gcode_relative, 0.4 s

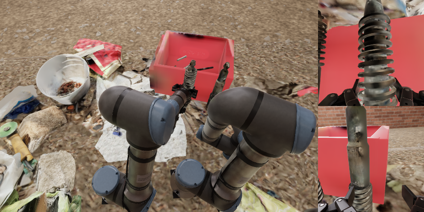R 377 -451 199, 94 -10 -34, -11 -99 -2, 88. L 485 -257 195, 77 -47 -43, 51 86 -2, 64. Camera -169 -43 982, 56 -3 -83, -8 -100 -2

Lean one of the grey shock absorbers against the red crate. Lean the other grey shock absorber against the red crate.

T1 G91 G1 X0.0 Y0.0 Z0.0 A0.0 B0.0 C0.0 S87.4
T2 G91 G1 X1.9 Y-0.6 Z-1.9 A0.2 B0.7 C0.0 S24.5
